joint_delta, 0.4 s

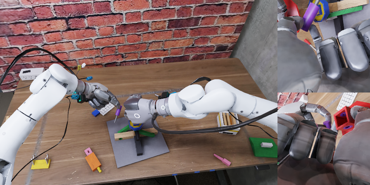R joints -3 -55 -54 -132 -83 45 16, 496 10 249, 86 2 -51, 2 -100 -1, 25, tips -56 -148 230, -55 -183 230, -26 -147 133, -5 -150 127, 11 -158 120. L joints 6 50 44 -105 -16 52 -56, 513 75 233, -63 -56 -53, 61 5 -79, 13, tips -68 157 214, -68 179 215, -34 149 119, -14 153 120, 4 157 115. Camera 41 66 873, 64 -10 -76, -15 -99 0

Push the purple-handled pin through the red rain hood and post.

R488497494500482493493475t500500500m500500500r500500500l500500500 L500500500500500500500487t500500500m500500500l500500500
